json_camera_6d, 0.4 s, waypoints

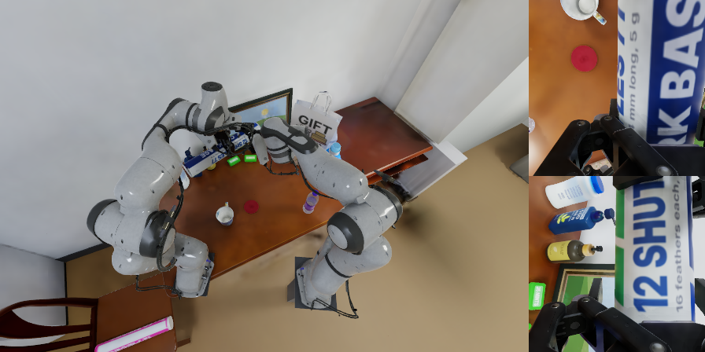R -117 -176 1066, -83 -6 55, -31 -78 -54, 89. L -181 -118 1036, -2 52 85, -65 -66 38, 68. Camera 1244, 2 -52 -85
{"right": {"position": [-0.117, -0.176, 1.066], "rotation": [-0.461, 0.624, -0.631, -0.309, -0.780, -0.545], "gripper": 0.089}, "left": {"position": [-0.181, -0.118, 1.036], "rotation": [-0.760, 0.544, -0.355, -0.649, -0.656, 0.385], "gripper": 0.068}}

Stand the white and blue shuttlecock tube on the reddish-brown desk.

{"right": {"position": [-0.117, -0.177, 1.067], "rotation": [-0.464, 0.623, -0.629, -0.308, -0.780, -0.545], "gripper": 0.055}, "left": {"position": [-0.181, -0.118, 1.036], "rotation": [-0.760, 0.545, -0.355, -0.650, -0.656, 0.384], "gripper": 0.055}}
